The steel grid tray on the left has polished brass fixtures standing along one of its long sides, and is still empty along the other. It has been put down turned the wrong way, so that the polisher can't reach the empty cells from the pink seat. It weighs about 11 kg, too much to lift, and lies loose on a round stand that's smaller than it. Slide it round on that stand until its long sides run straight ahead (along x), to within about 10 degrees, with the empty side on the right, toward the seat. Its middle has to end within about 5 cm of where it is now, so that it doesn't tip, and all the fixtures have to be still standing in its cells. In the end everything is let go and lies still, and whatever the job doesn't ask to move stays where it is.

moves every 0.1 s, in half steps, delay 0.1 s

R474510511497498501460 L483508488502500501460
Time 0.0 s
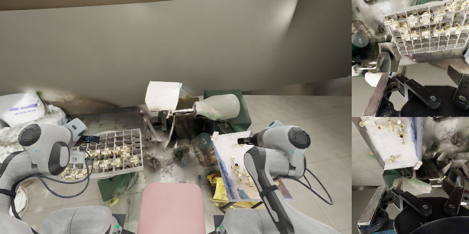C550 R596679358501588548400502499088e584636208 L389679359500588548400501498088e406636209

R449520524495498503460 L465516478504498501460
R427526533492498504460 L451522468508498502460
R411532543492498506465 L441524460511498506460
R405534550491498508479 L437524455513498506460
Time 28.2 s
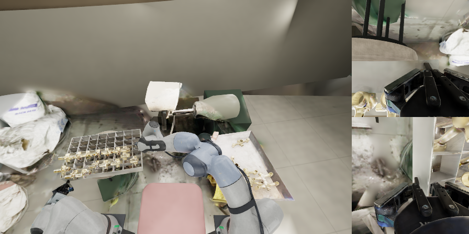C550 R431787402461592495410461483023e534676332 L313786341482548586402498480000e351695208

R469498394490498497500 L491472543
R467498393490500497500 L490472545499506504500
R465498392490500499500 L489472549501506504500
R465498392490502499500 L486474550501508504500e468488530
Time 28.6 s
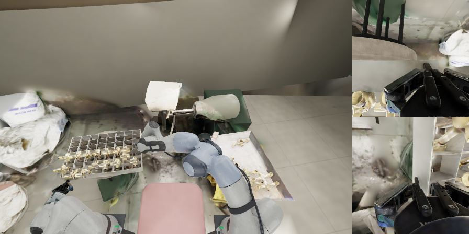C550 R431787401461592495409461484023e534675332 L312786341482549585402499480000e350694209

R463498392490502499500 L485474554501510503500
R463498392490502499500 L484474556501510503500
R460496393492502500500 L484474558501510503500
R500500500500500500500 L500500500500500500500
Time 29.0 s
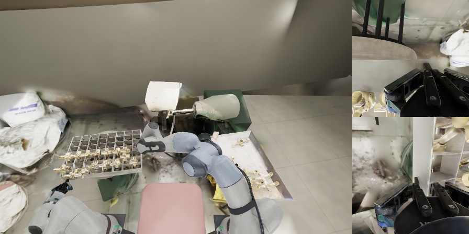C550 R431787400462592496409462485023e534674331 L312786342483549585402498481000e349694209

hold
R504500508
R504500508
R503500509
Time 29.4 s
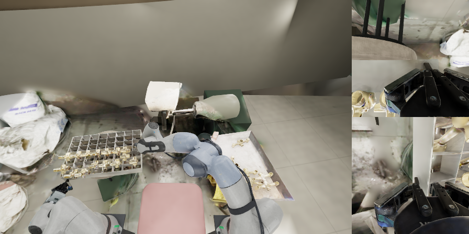C550 R431787400462592496409462485023e534674331 L312786342483550585402499481000e349694209

R503500509
R503500509
R503500509
R503500509
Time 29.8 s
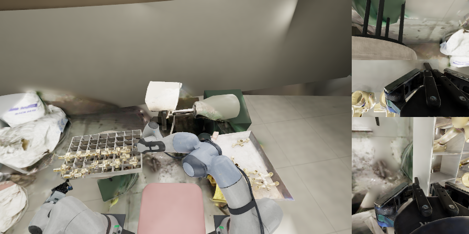C550 R431787400462592495409462485023e534675331 L312786342483550585402499481000e349694209

R503500505497502501500 L499498504501504503500
R500498500493502502500 L500496508501508503500
R495496494493502502500 L498494514501508503500
R493496489 L494490519
R491494489 L493490521
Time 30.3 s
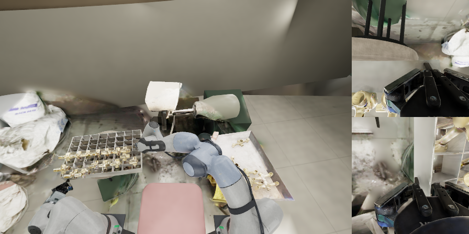C550 R432787399462592493409462487023e534675332 L312786342485550586401499483000e350694208

R490494484 L494488525
R488494477 L492486531
R486494477 L492486533
R486494477 L492486531
R486494477 L492486531
R486494477 L492486533
R486494477 L492486531
R488494477 L492486531
R488494477 L492486531
R488494477 L492486531
R488494477 L494486532
R488494477 L494486532
R488494477 L494486532
R488494477 L494486532
R488494477 L492486531
R488494477 L492486531
R484494465 L493478542
R479494454 L493472550
R476494442 L493468556
R474494431 L492464565
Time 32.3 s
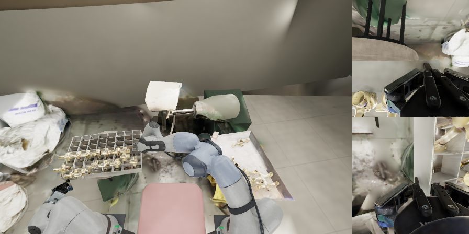C550 R431787399462592493409461487023e534675332 L312786342485550585401498483000e350694209

R475494427 L492462565
R472494422 L494462565
R473494420 L496460566
R471494420 L498460566506504500500
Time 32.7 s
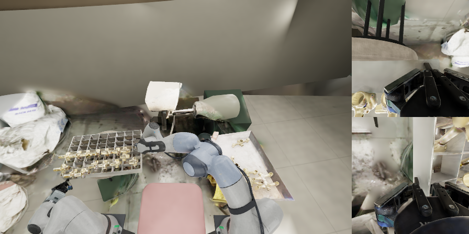C550 R431787399461592494409461487023e534674332 L311786343484551585401497483000e347692211

R470494417 L498458566506504500500
R470494415 L499458569506504500500
R469494413 L499456571506504500500
R468494410 L500454573506504500500
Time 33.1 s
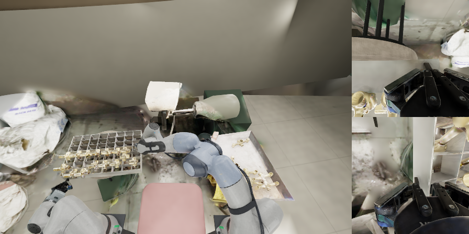C550 R431787398461592495409461488023e534674331 L311786343484551584401497483000e346691212

R466494408496496499500 L501454571506504500500
R500500500500500500500 L500500500500500500500
L500500500
R503500509
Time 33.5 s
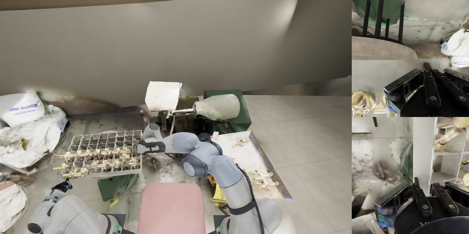C550 R431787398461592495409461488023e534673331 L311786344484551584402497483000e346691212

R503500509
R503500509
R503500509
R503500509
R501500509
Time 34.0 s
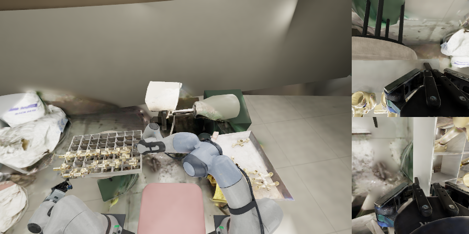C550 R431788398461592495409461488023e534674331 L311786344484551584402497483000e346691212

R501498509
R501498511
R500498508
R500498508
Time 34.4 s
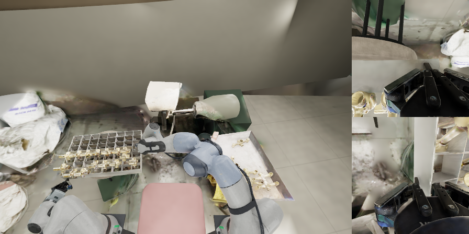C550 R432788399461592495409461488023e534674332 L311786344484551584402497483000e346691212

R498496506
R497496503
hold
hold
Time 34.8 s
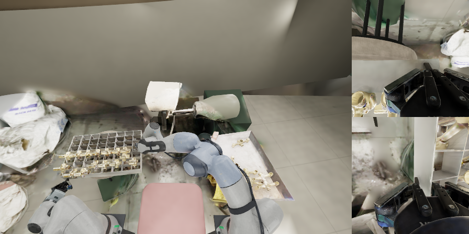C550 R431787399461592495409461488023e534674332 L311786344484551584402497483000e346691212

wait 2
R496498486498500499500 L501496504504506499500
R492496472494500498500 L500494506506510500500
R489494461 L497490510506508500500e543546463
R487492454 L489484513508502500500
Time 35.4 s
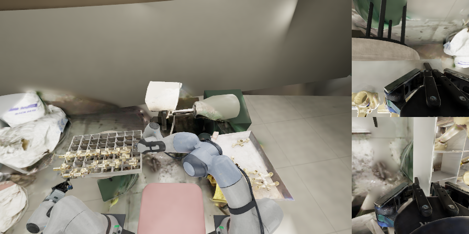C550 R431787399461592495409460488023e534674332 L312786344487551585401497487000e348692210

R485492447 L491482522506500500500
R482490438 L495482530
R481490435 L496486526
R479488433 L496486526
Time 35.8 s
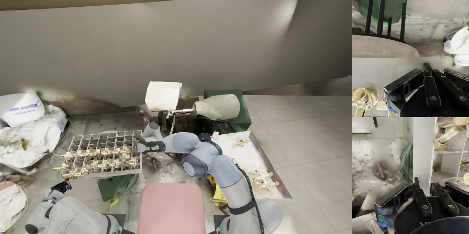C550 R431787399461592494409461488023e534674332 L311785344487550586401498487000e351694208

R480488431 L496482532
R478488430 L494478538
R476486430 L495472542
R475486425 L493468548
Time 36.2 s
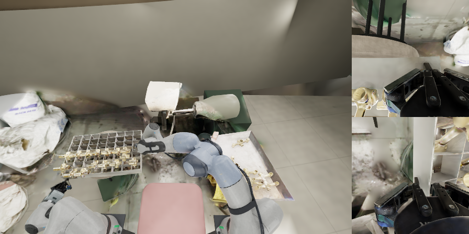C550 R431787398461592495409461488023e534674331 L311785344487550586401498487000e350694208

R476486423 L494464553
R475486421 L492458558
R473484418 L492454565
R472484416 L493450569506500500500
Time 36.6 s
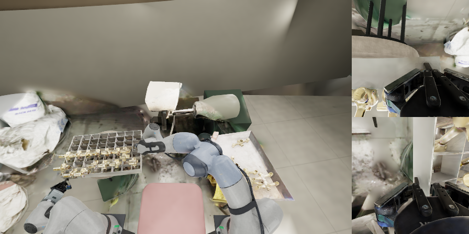C550 R431787398461592495409461489023e534673331 L311784344488552585401497487000e348691210

R473484414 L492446573508500500500
R471484413 L495442576509500499500
R471484413 L495444576511502499500
R471484413494500498500 L495446576511502499500
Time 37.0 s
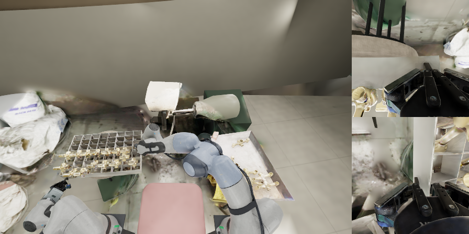C550 R431787397461592496409461489023e534673331 L310784345488553584401497487000e346688213

R471484413 L495446576513504500500
R469484411 L494448578513504500500
R470484409494502498500 L494448580513506500500
R469484406494502500500 L493448582513506500500
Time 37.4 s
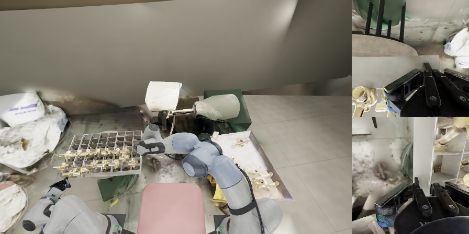C550 R431787397461592496408461490023e534672331 L310783345488553584401497488000e345687213

R469484406494502500500 L493450584513506500500
R467484404494502500500 L493450584513506498500
R500500500500500500500 L500500500500500500500
L500500500
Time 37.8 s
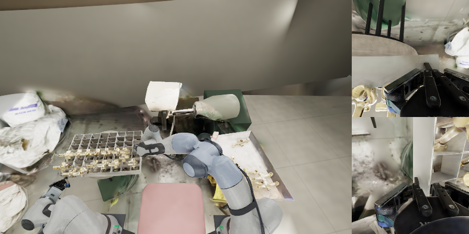C550 R431787396461592498408461492023e534671330 L309783346489554584401497489000e345687213

hold
hold
R495498488496500501500 L503508499506502500500
R491496474492500500500 L503518497515502498500
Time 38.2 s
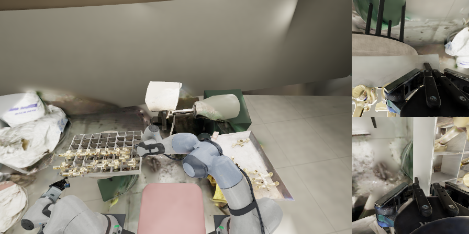C550 R431787396461592498408461491023e534671330 L309783346489554584401497489000e346688213

R487494462492500500500 L501524498515502498500
R482492450494500500500 L491522501515498500500
R480492443 L488510513514496502500
R477490434 L492506518510500503500
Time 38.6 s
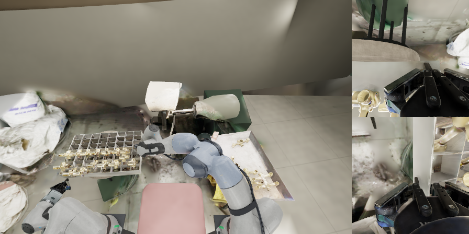C550 R431787396461592497408461492023e534671330 L310786344491551585401499490000e352696207

R475490431 L498504520
R475490427 L499500516
R473490425 L497496516
R473488420 L496492520
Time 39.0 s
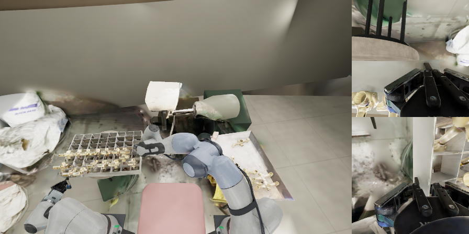C550 R431787396461592497408461492023e534671330 L310786346490548587401499489000e354701206

R471488418 L495488523
R470488415494498500500 L495486528
R469488411494498500500 L494482532
R468486408494498500500 L495478536
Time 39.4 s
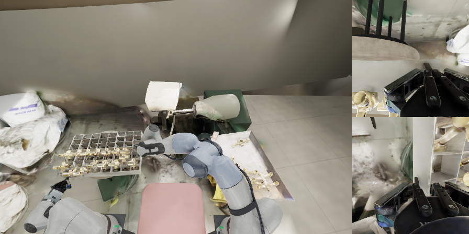C550 R431787396461592497408461492023e534671330 L310786346490548587401498490000e353701207

R467486404494498500500 L494474540
R466486401494498500500 L494470546
R465486397494498500500 L493468550
R464484394492498500500 L493464555
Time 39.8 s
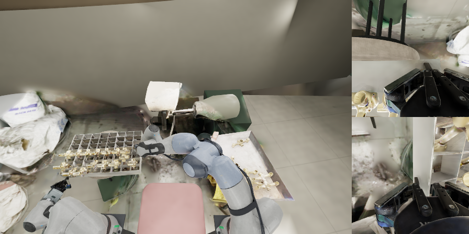C550 R431787396461592498408461492023e533671330 L309786346491550586400498491000e350698208

R463484392492498500500 L495460557
R461484389492498500500 L495456561506500500500
R460484389492498500500 L497454564507500498500
R460484387492496500500 L497450568509500499500
